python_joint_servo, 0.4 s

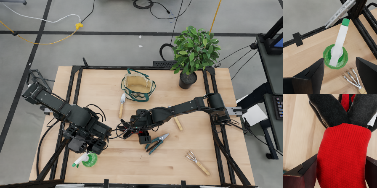R joints 10 120 91 -38 1 1, -77 21 66, -4 39 -92, 99 14 1, 49. L joints -26 88 80 -82 35 87, -205 271 206, -52 25 -82, 41 91 2, 40. Camera -291 4 1015, 42 1 -91, 1 -100 0
right.servo_j([0.171, 2.100, 1.594, -0.665, 0.021, 0.024])
right.gripper.move(0.049)
left.servo_j([-0.454, 1.540, 1.401, -1.431, 0.613, 1.518])
left.gripper.move(0.040)

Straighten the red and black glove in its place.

right.servo_j([0.146, 2.102, 1.597, -0.671, -0.064, -0.178])
right.gripper.move(0.007)
left.servo_j([-0.476, 1.534, 1.358, -1.383, 0.612, 1.498])
left.gripper.move(0.057)
